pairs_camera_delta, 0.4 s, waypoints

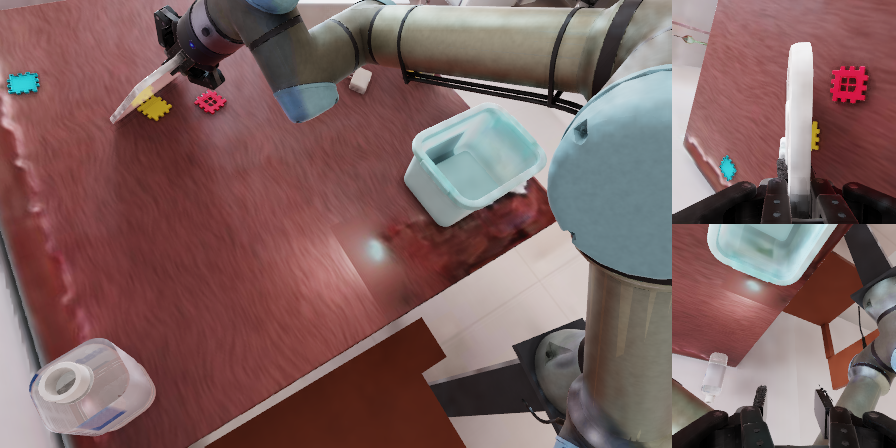R 328 -237 511, -48 85 20, 85 51 -10, 42. L -272 -267 675, -65 2 76, 54 71 45, 13. Camera 686, 17 -45 -88

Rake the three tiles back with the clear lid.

R: position x=+0 y=+0 z=+0 grip=-1 | L: position x=+21 y=+12 z=-5 rotation rx=-0.7 ry=+1.1 rz=-0.7 grip=-13
